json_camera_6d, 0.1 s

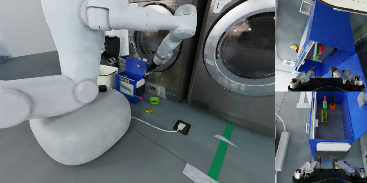R 58 -121 1136, -44 54 72, 62 -40 68, 22. L -188 -236 1295, 71 70 6, 30 -37 88, 29. Camera 728, 0 -87 -49
{"right": {"position": [0.058, -0.121, 1.136], "rotation": [-0.649, -0.743, 0.162, 0.622, -0.395, 0.676], "gripper": 0.022}, "left": {"position": [-0.188, -0.236, 1.295], "rotation": [-0.635, 0.608, 0.477, 0.300, -0.375, 0.877], "gripper": 0.029}}

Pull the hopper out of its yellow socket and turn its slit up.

{"right": {"position": [0.087, -0.071, 1.110], "rotation": [-0.759, -0.642, 0.110, 0.513, -0.486, 0.707], "gripper": 0.023}, "left": {"position": [-0.168, -0.203, 1.302], "rotation": [-0.532, 0.592, 0.605, 0.481, -0.377, 0.791], "gripper": 0.030}}
